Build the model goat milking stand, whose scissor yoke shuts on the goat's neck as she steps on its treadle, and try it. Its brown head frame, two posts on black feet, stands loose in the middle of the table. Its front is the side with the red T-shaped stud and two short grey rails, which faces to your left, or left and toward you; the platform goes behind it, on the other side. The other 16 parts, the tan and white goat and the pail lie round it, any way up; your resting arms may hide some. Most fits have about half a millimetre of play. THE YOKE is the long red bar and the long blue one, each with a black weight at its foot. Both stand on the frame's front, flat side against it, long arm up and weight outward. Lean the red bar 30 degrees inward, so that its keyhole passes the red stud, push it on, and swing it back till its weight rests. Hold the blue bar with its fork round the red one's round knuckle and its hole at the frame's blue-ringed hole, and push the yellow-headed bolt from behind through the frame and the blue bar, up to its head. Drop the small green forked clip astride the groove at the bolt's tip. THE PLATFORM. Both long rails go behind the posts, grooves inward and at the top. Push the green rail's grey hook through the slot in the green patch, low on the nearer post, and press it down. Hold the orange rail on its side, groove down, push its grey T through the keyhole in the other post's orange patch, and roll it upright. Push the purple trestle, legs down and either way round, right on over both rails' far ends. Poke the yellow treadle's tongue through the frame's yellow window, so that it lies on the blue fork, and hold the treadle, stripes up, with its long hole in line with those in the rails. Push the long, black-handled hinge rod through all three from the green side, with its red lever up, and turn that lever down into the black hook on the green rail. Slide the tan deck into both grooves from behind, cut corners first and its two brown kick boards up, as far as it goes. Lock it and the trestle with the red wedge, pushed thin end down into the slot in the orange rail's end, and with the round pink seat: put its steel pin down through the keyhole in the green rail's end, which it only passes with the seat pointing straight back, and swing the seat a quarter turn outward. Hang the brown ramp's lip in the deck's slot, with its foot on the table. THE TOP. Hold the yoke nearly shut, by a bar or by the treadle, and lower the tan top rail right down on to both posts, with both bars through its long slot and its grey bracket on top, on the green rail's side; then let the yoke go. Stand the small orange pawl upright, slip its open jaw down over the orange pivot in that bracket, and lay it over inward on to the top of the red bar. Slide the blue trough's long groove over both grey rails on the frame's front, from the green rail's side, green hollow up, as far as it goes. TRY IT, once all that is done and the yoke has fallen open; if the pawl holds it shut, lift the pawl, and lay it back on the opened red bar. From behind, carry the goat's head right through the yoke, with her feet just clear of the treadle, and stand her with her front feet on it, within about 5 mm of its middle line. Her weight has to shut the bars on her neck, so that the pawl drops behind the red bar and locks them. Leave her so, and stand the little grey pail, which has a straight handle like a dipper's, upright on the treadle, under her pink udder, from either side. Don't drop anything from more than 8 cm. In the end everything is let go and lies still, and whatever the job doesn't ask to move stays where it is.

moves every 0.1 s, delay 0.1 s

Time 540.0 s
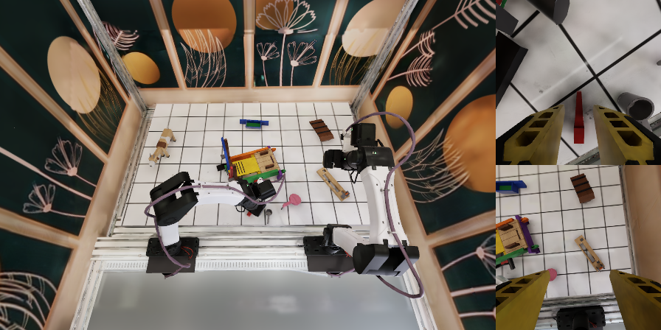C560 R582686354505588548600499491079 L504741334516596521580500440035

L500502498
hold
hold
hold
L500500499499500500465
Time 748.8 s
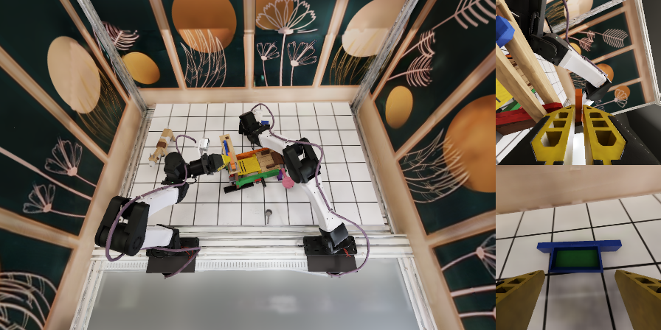C560 R507733436505563577599505490092 L483682358596493528504407464007

L500501503
L500501503
L500500503
L500500502
L500500502
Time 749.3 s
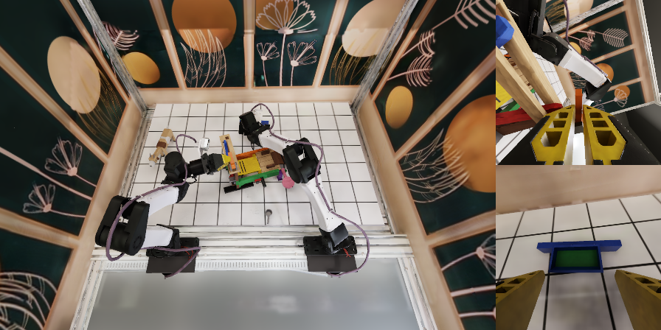C560 R507733436505563577599505490092 L484682359596494527504407465007

hold
hold
L500500500501500500514
L500500499501501500512
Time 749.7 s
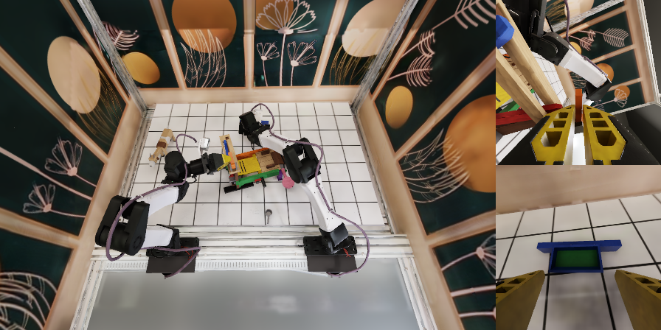C560 R507733436505563577599505490092 L484682359596494527504406465008

L496499496501502500509
L491502492499503500500
L480502492499501500500
L472499490501500499500
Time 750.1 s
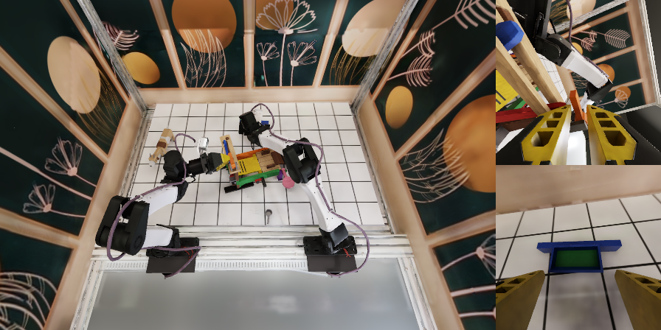C560 R507733436505563577599505490092 L481684360596496528506406467018

L479494487504501499500
L491487484506503498500
L501484483507505498500
L502485485507505498500
